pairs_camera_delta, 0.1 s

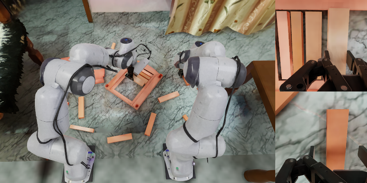R 369 -119 1290, 1 46 89, -96 24 -12, 80. L -26 -103 1234, 12 54 84, -58 72 -38, 35. Camera 1114, 2 -46 -89

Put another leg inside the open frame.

R: position x=-1 y=-4 z=+4 rotation rx=+0.3 ry=-1.5 rz=+0.3 grip=-1 | L: position x=+3 y=+3 z=+9 rotation rx=-0.3 ry=+0.4 rz=+0.0 grip=-35
